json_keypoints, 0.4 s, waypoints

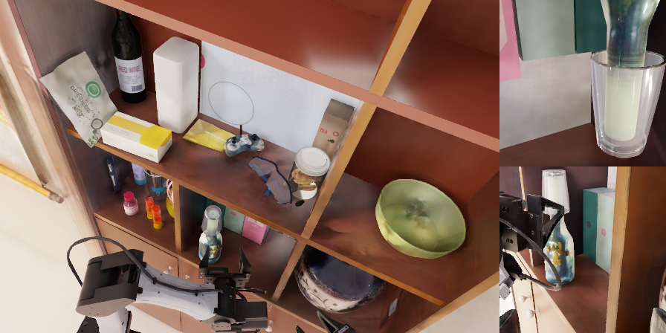R 116 -59 207, 66 75 -1, 75 -66 1, 64. L 237 185 193, 96 27 -6, -27 96 -1, 81. Camera -206 126 1062, 65 6 -76, 24 -96 13
{"right": {"points": [36.7, -149.0, 207.6, 84.7, -31.4, 206.3, 147.5, -86.8, 207.0]}, "left": {"points": [121.2, 153.0, 199.2, 222.9, 234.1, 192.3, 250.2, 136.6, 192.8]}}

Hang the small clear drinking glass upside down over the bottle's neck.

{"right": {"points": [36.8, -149.1, 207.7, 84.5, -31.2, 206.6, 147.6, -86.8, 207.2]}, "left": {"points": [119.0, 156.7, 199.8, 220.8, 237.9, 193.8, 248.1, 139.9, 193.2]}}
